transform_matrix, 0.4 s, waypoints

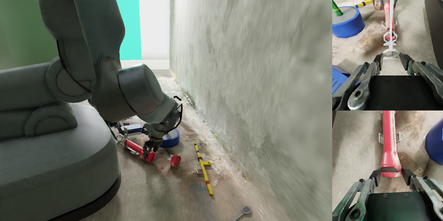R 207 -90 42, -9 37 -93, 96 27 2, 53. L 138 167 40, 20 -74 -64, -97 -26 0, 44. Camera -104 -749 558, 49 79 -36, 85 -52 0
right matrix: -0.258 0.962 -0.086 0.207 0.891 0.271 0.365 -0.090 0.375 0.018 -0.927 0.042; gripper: 0.053
left matrix: 0.168 -0.965 0.200 0.138 -0.621 -0.261 -0.739 0.167 0.766 0.000 -0.643 0.040; gripper: 0.044

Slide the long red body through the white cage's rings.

right matrix: -0.259 0.962 -0.087 0.204 0.889 0.273 0.367 -0.077 0.377 0.018 -0.926 0.042; gripper: 0.013
left matrix: 0.164 -0.968 0.191 0.138 -0.624 -0.252 -0.739 0.167 0.764 0.002 -0.646 0.039; gripper: 0.000
